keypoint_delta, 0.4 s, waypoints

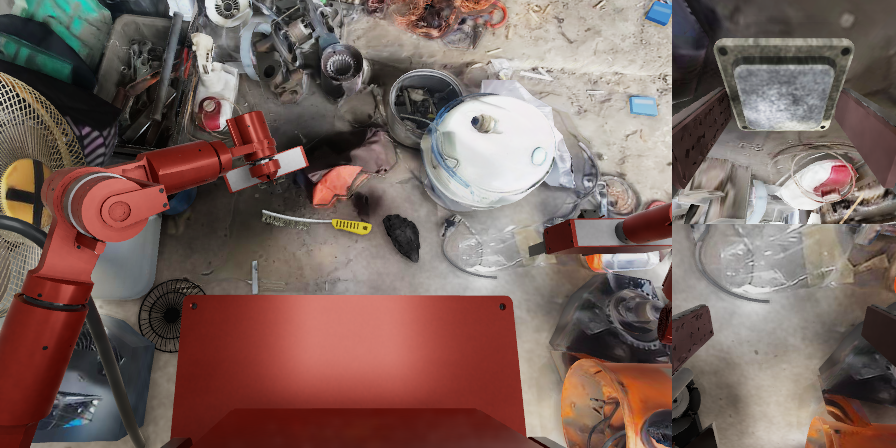R 432 724 127, -1 100 1, 100 1 2, 94. L -150 873 344, -14 92 36, -93 -1 -36, 65. Camera 943, 1 97 24, 100 -1 0

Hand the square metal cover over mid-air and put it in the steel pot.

R471478523459467504417515526 L531453466560481570489485509
